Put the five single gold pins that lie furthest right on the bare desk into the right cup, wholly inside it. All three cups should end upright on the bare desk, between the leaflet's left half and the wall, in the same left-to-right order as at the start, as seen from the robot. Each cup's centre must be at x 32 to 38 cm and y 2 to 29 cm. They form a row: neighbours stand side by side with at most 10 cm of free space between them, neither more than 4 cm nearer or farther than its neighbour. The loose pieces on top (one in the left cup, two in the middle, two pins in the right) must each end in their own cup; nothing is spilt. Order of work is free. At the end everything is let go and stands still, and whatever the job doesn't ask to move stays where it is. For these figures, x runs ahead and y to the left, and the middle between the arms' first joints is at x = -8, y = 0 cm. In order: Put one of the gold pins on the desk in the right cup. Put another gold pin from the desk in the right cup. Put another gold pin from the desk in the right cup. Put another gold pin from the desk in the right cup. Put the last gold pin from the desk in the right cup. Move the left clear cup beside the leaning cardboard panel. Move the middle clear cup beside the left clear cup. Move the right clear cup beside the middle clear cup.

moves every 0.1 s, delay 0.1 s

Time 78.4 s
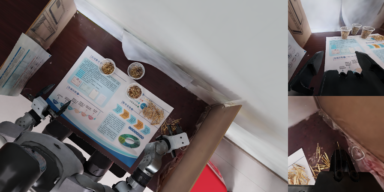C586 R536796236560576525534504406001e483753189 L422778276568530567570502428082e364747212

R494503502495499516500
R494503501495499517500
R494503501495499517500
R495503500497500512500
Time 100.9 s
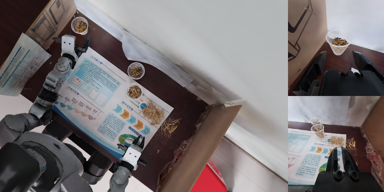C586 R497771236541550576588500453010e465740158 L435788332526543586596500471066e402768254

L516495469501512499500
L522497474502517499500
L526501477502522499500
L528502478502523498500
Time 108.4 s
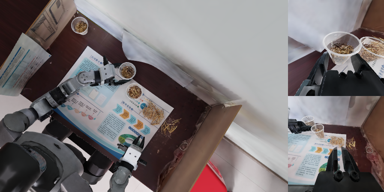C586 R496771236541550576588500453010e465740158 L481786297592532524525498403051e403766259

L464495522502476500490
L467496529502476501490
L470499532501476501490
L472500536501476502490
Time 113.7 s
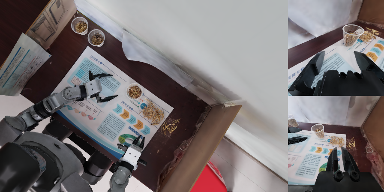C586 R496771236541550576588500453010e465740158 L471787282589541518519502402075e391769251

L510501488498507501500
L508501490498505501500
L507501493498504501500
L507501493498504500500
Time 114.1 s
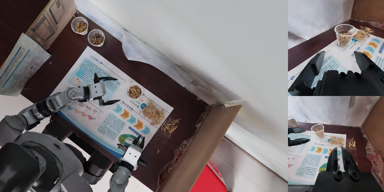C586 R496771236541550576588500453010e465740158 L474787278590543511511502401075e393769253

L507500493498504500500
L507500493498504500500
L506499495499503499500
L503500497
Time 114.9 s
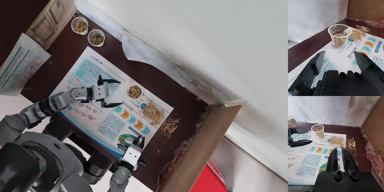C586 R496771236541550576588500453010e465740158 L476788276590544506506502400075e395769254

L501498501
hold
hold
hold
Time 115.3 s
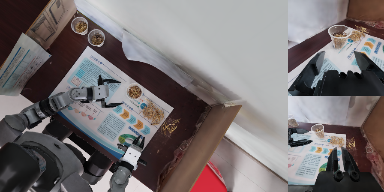C586 R496771236541550576588500453010e465740158 L476788276590543506506501400075e396768254

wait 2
L515501501
L529502501
L524503500
L520507500
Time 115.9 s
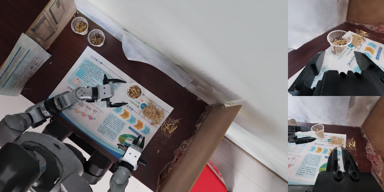C586 R496771236541550576588500453010e465740158 L484787276591541504505499400075e401768255

L520506502
L519505502
L513505501
L510504501
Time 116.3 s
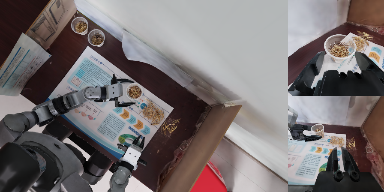C586 R496771236541550576588500453010e465740158 L490788276590542505506499400075e407766256

L508501500501500501492
L503501500501500501492
L501500500501500501484
L501500500501500501484
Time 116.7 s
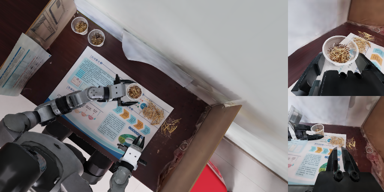C586 R496771236541550576588500453010e465740158 L492789276590543505506499400063e409766257

L501500500501500501484
L501500500502500500484
L500500500502500500492
L500500500501500500492
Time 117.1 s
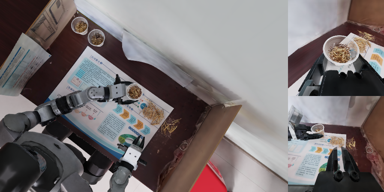C586 R496771236541550576588500453010e465740158 L492789276590543505506500400055e409766257

L500496500500500500492
L500492500
L499484500
L499477500
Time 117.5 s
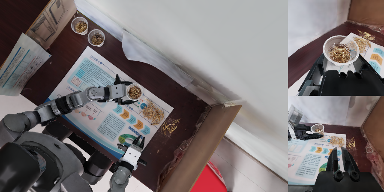C586 R496771236541550576588500453010e465740158 L492787276590544505506500400055e409766257

L499481501
L499490501
L499496501
L500497501
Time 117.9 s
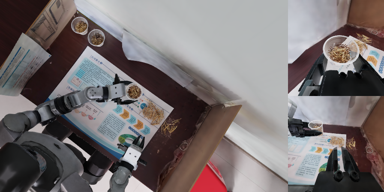C586 R496771236541550576588500453010e465740158 L491783276590544506506501400055e409766257

L500498501
L500498501
L500498501
L500498501
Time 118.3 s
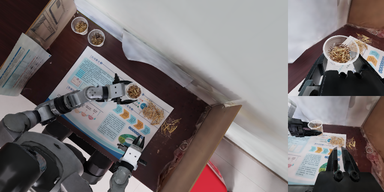C586 R496771236541550576588500453010e465740158 L491783276590544506507500400055e409766257

hold
hold
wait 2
L489500510500494500490
L477500520500488500490
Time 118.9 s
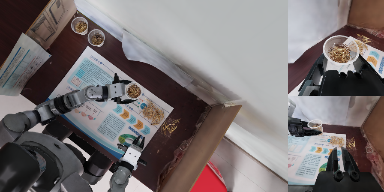C586 R496771236541550576588500453010e465740158 L491782277590543507507500400055e408766257

L479501517500489501490
L478500519500487501490
L474501522500485501490
L474503522500485501490
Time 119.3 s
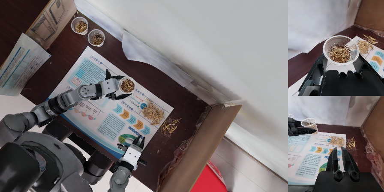C586 R496771236541550576588500453010e465740158 L483782284588543521523499403055e404767255

L472502524500484501490
L470502526500482501490
L472502524500484501490
L472502525501484501490
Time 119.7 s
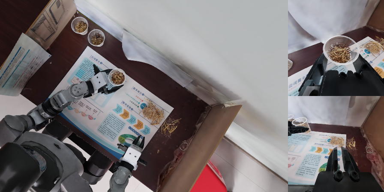C586 R496771236541550576588500453010e465740158 L473782293583542537541499409055e400769252

L471502526501483501490
L473504523500484502490
L480504528500483502490
L485506534499482502490
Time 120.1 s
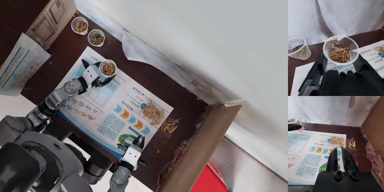C586 R496771236541550576588500453010e465740158 L466781301575542552557500418055e400769250

L489508530499484502490
L499510526499488502490
L508510521500491502490
L512510519500492502490
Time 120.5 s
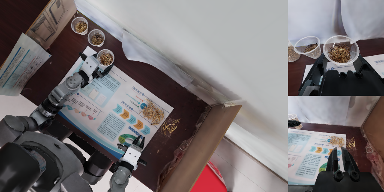C586 R496771236541550576588500453010e465740158 L466782312565542563570499428055e404768252

L509511515500494503490
L507510512500495503490
L505510508500497502490
L504511504
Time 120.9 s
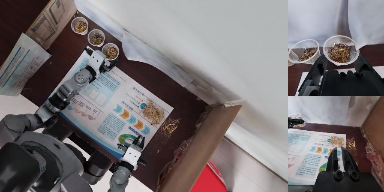C586 R496771236541550576588500453010e465740158 L469784316561543567575499433055e409766255

L503511503
L504509502
L504508502
L504508502
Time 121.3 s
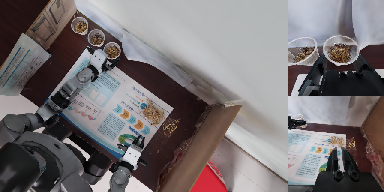C586 R496771236541550576588500453010e465740158 L470787318560543567575499434055e410766255

L503506502
L502504500501501502514
L501502499501501502512
L501501499501501502509
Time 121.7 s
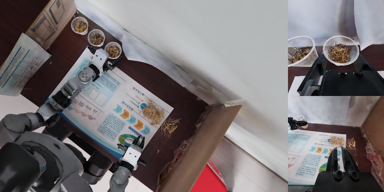C586 R496771236541550576588500453010e465740158 L470788318560543568575499434066e411765256

L500502499
L500502499
L500503498
L500503498
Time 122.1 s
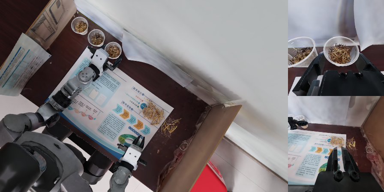C586 R496771236541550576588500453010e465740158 L470788318560543568575500434066e411765256

L501502499
hold
hold
hold
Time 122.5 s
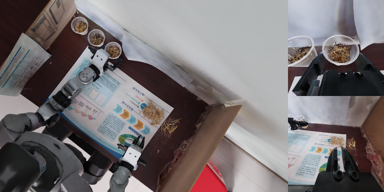C586 R496771236541550576588500453010e465740158 L470789318560544567575500434066e410766255

hold
L492497491
L484494482
L477489478500502499500
L480486479501504499500
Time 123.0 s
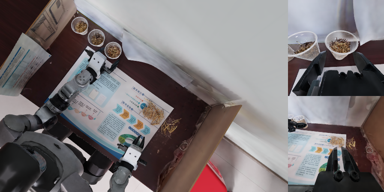C586 R496771236541550576588500453010e465740158 L465789314559544567575501434066e407768252

L483487482501505499500
L486490485500505499500
L492494490500503499500
L493496492
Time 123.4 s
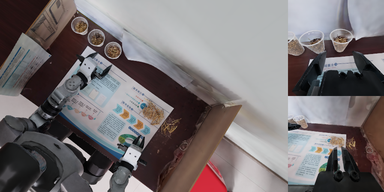C586 R496771236541550576588500453010e465740158 L460785309562543565572502430066e401770248

L493497493499502499500
L491497492
L492498493
L493498493499501499500
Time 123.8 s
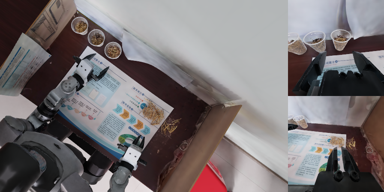C586 R496771236541550576588500453010e465740158 L457783307564543564571502429066e398770247

L493498494499502500500
L492498494
L494500495
L497502496
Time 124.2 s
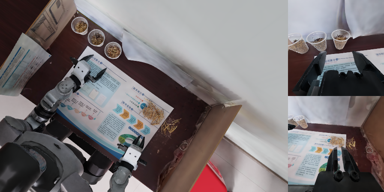C586 R496771236541550576588500453010e465740158 L455782306565542564569502428066e397770246

L498502498
L498503498
L498503498
L498503498
L499501499
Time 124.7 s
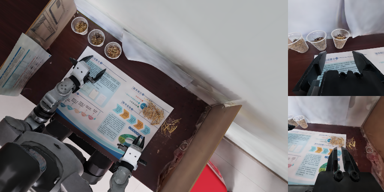C586 R496771236541550576588500453010e465740158 L455782305565543563569501428066e396770246

hold
hold
hold
hold
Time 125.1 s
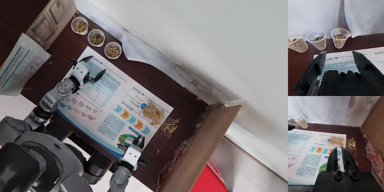C586 R496771236541550576588500453010e465740158 L455782305565543563569501428066e396770246

hold
hold
hold
hold
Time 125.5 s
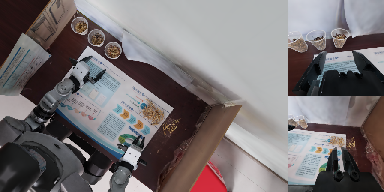C586 R496771236541550576588500453010e465740158 L455782305565543563569501428066e396770246

hold
hold
hold
hold
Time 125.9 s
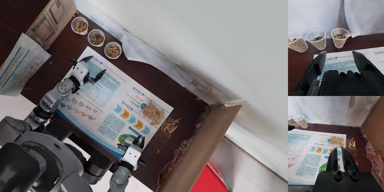C586 R496771236541550576588500453010e465740158 L455782305565543563569501428066e396770246

hold
hold
hold
hold
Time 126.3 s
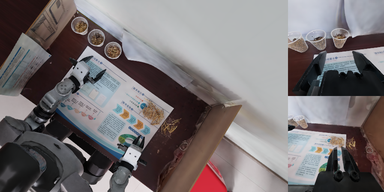C586 R496771236541550576588500453010e465740158 L455782305565543563569501428066e396770246

done
